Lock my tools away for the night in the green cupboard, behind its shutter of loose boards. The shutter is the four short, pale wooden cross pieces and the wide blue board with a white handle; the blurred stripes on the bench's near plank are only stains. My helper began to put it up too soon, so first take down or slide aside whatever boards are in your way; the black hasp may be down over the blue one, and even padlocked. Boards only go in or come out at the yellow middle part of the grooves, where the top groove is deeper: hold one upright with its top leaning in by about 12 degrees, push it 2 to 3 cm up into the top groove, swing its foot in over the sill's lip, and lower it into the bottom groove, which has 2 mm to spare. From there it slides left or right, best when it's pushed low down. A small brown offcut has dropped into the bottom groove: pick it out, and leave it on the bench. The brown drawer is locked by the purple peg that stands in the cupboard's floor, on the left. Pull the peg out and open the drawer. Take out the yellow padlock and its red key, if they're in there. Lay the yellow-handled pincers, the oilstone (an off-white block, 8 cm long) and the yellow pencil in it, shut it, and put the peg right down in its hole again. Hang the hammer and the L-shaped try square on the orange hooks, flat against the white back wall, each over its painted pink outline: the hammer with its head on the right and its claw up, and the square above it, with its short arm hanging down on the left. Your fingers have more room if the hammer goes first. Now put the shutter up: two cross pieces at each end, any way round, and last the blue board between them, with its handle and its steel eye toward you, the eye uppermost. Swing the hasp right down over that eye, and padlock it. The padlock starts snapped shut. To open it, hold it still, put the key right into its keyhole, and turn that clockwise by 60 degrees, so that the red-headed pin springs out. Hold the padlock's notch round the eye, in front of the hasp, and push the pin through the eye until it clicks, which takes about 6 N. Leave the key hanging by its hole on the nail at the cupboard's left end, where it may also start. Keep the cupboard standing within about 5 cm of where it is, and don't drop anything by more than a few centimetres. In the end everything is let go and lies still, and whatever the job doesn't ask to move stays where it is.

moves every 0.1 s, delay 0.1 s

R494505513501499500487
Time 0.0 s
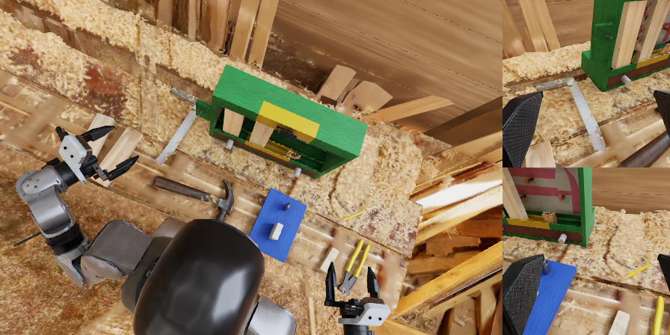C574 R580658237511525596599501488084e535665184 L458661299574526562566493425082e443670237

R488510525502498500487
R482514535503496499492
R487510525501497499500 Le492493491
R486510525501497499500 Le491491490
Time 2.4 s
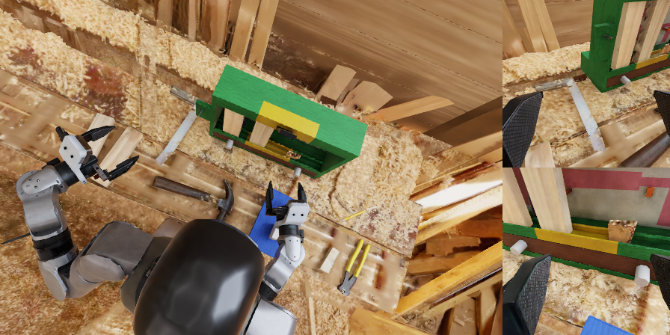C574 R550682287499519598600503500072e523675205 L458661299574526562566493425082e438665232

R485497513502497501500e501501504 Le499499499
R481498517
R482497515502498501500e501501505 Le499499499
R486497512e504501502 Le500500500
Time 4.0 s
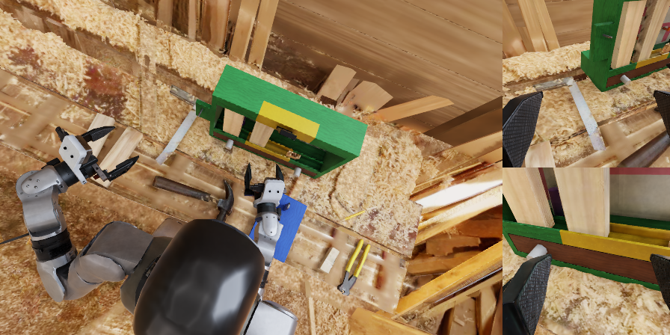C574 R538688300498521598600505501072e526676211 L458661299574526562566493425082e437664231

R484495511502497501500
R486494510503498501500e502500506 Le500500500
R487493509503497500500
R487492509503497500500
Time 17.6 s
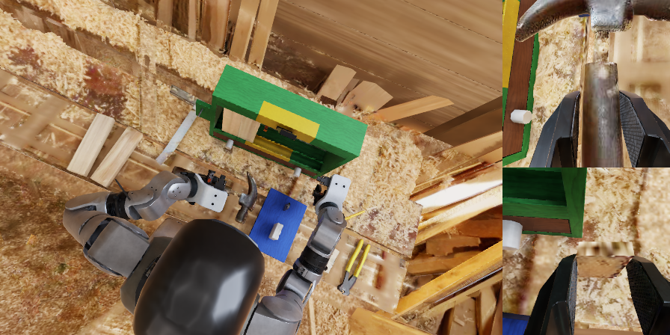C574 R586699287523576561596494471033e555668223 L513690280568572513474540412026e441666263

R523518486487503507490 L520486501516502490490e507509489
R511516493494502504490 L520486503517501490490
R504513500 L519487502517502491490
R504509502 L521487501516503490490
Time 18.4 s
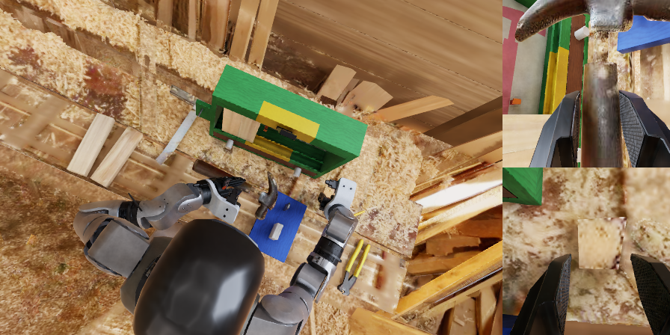C574 R592711284516586548596498471040e560663227 L526685282581550530480572434026e446670260

R508501508502502499492 L523486501515503490490e513508496
R507502508 L523486501515503490490
R507499506501501499518 L522487502515503491490
R506497503501501499518 L523487501515504490490
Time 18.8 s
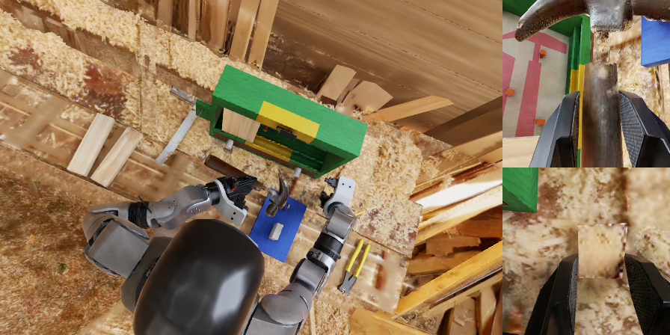C574 R593712286518585550596497471038e560663228 L532683283586539534484583446026e450672261

R501485493501501500512 L524487500514504490490
R498473486 L523488500513504491490
R495466481501496500500 L523488500513504491490
R495463483503490499500 L523489501513505491490
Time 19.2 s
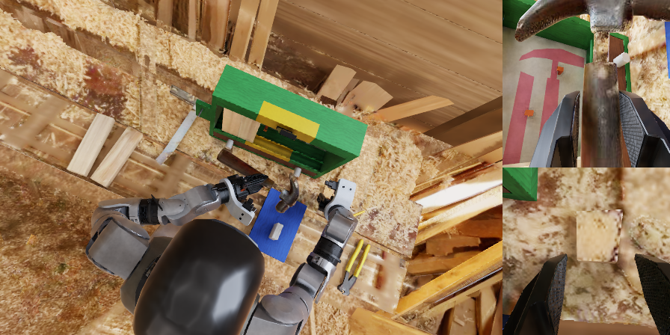C574 R592708281517586549596497472049e561663224 L539682285590528534488590459026e454673263

R495472484503484498500 L523490501512505492490
R493479488503480499500 L523490501511505492490
R494483491503478498500 L524490500511505492490
R495484491504477498500 L524490500511505492490
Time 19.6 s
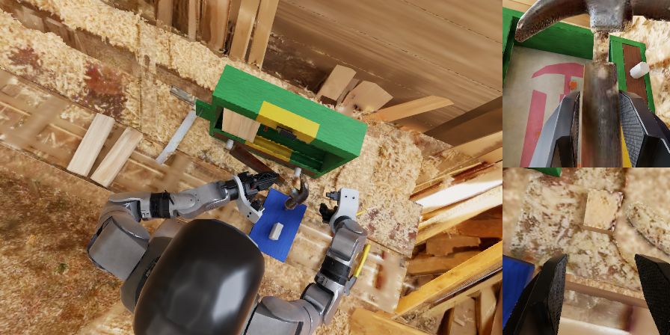C574 R589702274507586551600496494049e565661214 L546681287593519532490595470026e459673267

R495485491504477498515 L523490500512505492490
R496484490504478498515 L523490501511505492490
R495484490504478499509 L523490501511505492490
R494485490503478499500 L523490501511505492490
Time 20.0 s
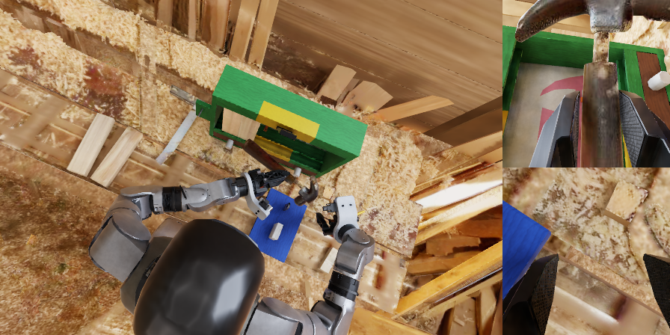C574 R586700270494585552598495519062e567657208 L552681288595513529493598480026e464672270

R492486491503478499500 L523490501511505493490
R491488489503479499500 L523490501511505493490
R488488489502479499500 L523490500511505492490
R486488489502479499500 L523490500511505492490
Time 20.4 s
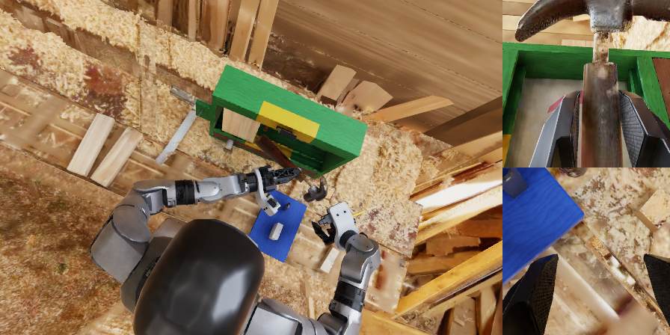C574 R580698265479584549589496545063e568654203 L559681290597506525496599491026e471670273

R482489490501479499500 L516490499508503493490
R479491490501479500500 L509490498505502495490
R475492490500479500500 L504489497503501495490
R473493490500479500500 L504487496503501495490
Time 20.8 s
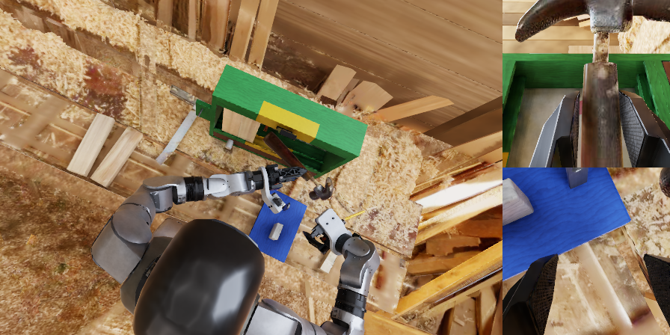C574 R570697259463584539571499570063e569651200 L563682291597503523497600497026e475669274

R473494491500480500500 L504487497503501494490
R477495493500483500500 L504487497503501494490
R482496494499487500500 L504489497502501496490
R492496497500493499500 L503493498
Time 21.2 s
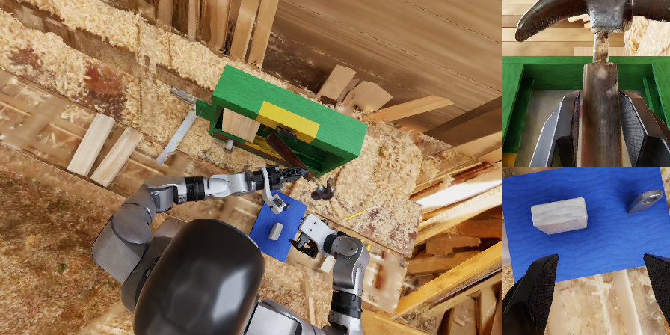C574 R559697255452583528553502585063e569651199 L564680291598499522501600499026e476669274

R495496498500495499500 L501497499
R496495499501495498500
R496496499500495498500
R498496500500496498500e505491501
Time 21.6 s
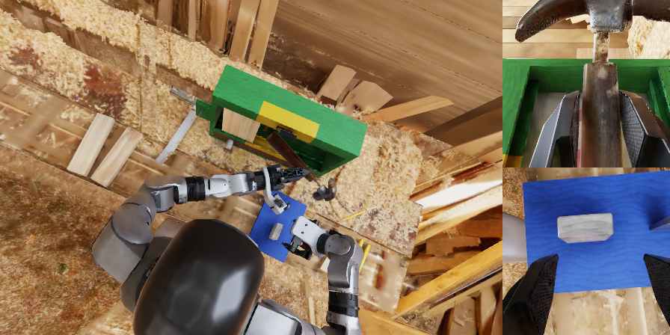C574 R554697253450583523546503589063e569651199 L564679290598498521502600500026e476669274

R500496500500497499500e505491501
R500495501501498499500
R499495503502498500500
R501494503
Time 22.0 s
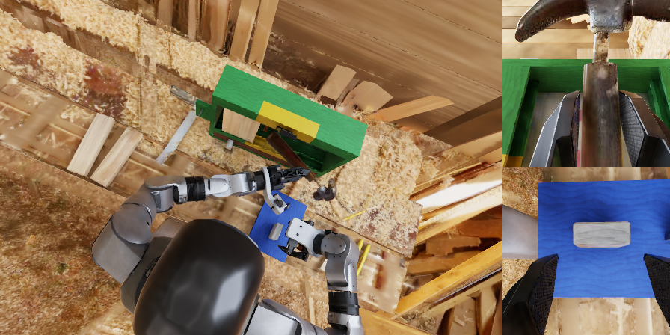C574 R552697252449584519541505591063e569649199 L564679290598498521502600500026e476669274

R502495503502499499500
R502495504
R504495503
R506495504e503494501
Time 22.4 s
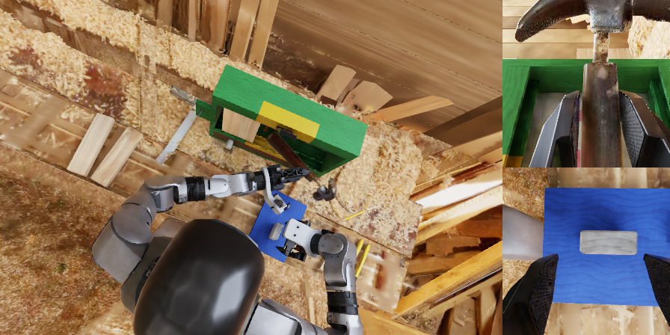C574 R550697251448583517538505592063e570649199 L564679290598498521502600500026e476669274

R508495505
R507495504
R507495506
R507496505
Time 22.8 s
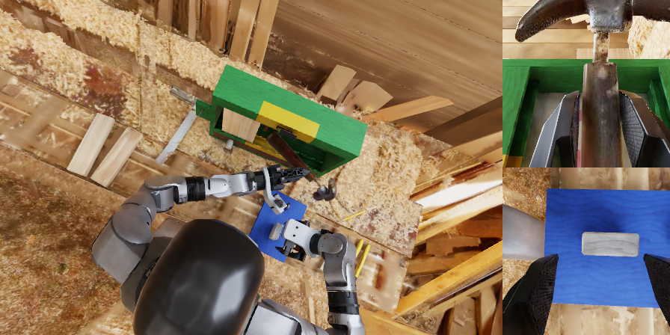C574 R551697252448584518538504592063e570648199 L564679290598498521502600500026e476669274

R505497503
R503498502
R502499501
hold
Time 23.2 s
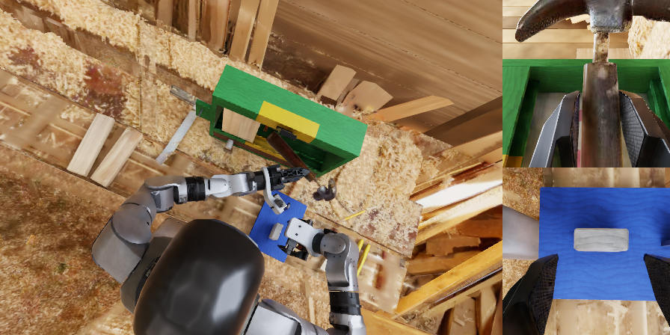C574 R552696252449584519540503592063e570648199 L564679290598498521502600500026e476669274

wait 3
L501500504
L501499508500499499490
R497505501 L500500512
R494510502500500499500 L499501514
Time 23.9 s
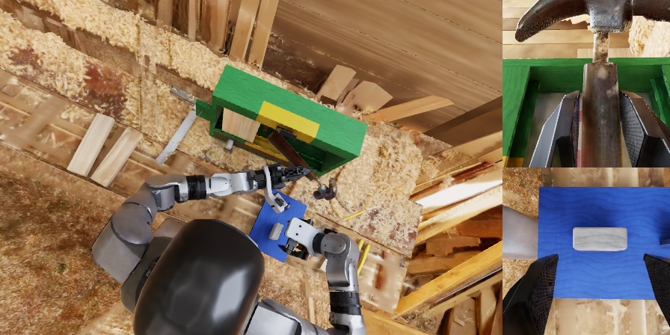C574 R552696253449584520540503592063e570649200 L565679292598498522502600501026e477668275

R491515503 L500500514
R490517502499500498500 L499500514499498499490
R489516502 L499500515
R490516501498500498500 L499500516
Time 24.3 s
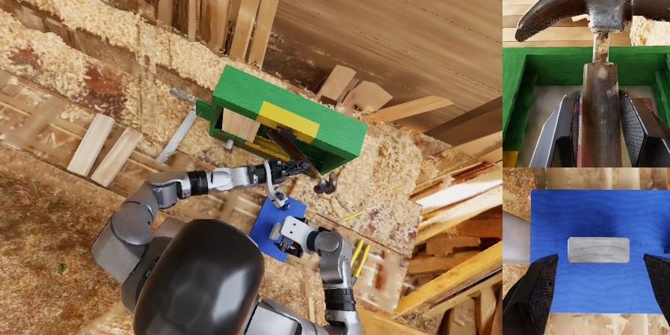C574 R549701254451585520541502591063e569651201 L565679296597498522502600501026e478667277

R490514501 L498499515
R491513501 L496500514500498499490
R493509500 L494500513
R496506499 L493500515
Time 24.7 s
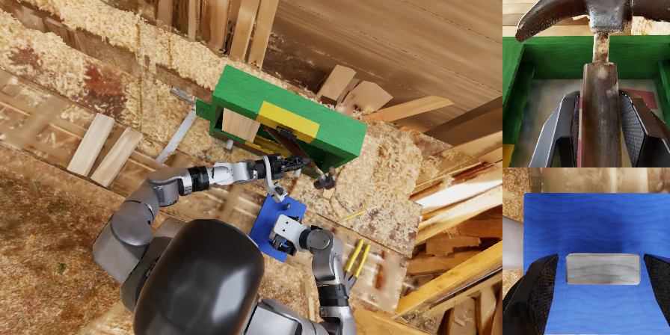C574 R547704255451585520541502591063e568653202 L564679299597497522503600501026e478666278

R498503499500500500460 L495499512
R498502499500500500460 L497498507
R497502499500500501460 L499498505
R497502499499499501460 L499498505
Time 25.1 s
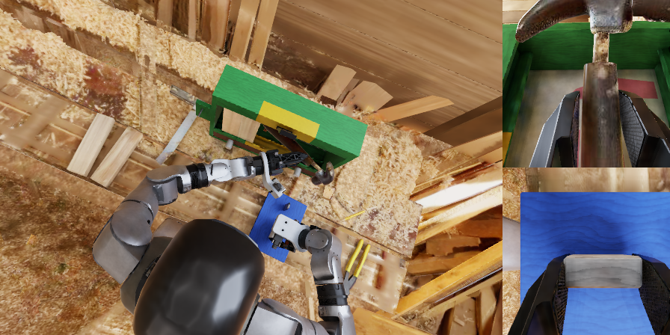C574 R547705255452585520541502591044e568653202 L563679301597497523502600501026e478665278

R497502499499499501460 L499499505
R498502498499499500460 L499499505
R498502498 L495499506499498499490
R498502499 L492499507499497500490
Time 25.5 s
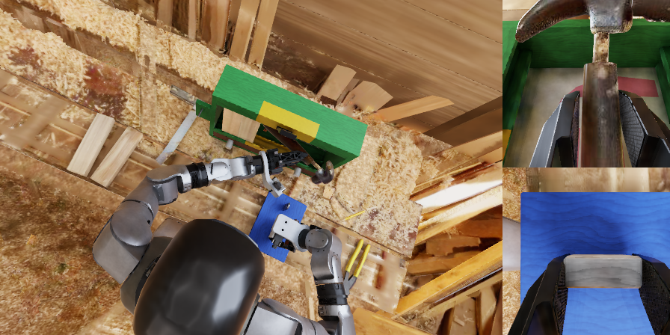C574 R547705255452585519541502591044e568654202 L563679301597497524503600501026e478665278

R498499499 L490499508499497500490
R498497498 L489500509500496500490
R492497497 L493500509500495500490
R487497496 L497501509500493500490
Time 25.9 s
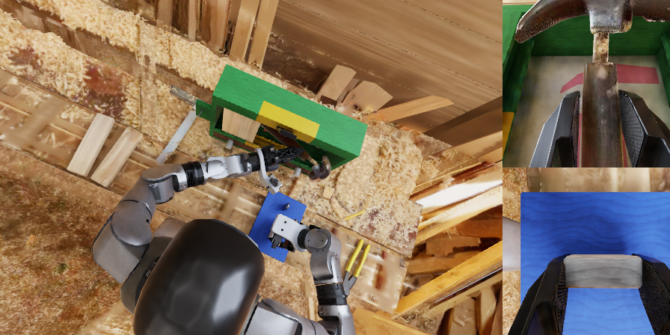C574 R546705255452585519541503591044e568654202 L560679304596497527503600501026e476666279

R484497496 L499501509500492500490
R482498496 L500501509500491500490
R481498497 L500502511500490500490
R481498497 L501502513500489500490
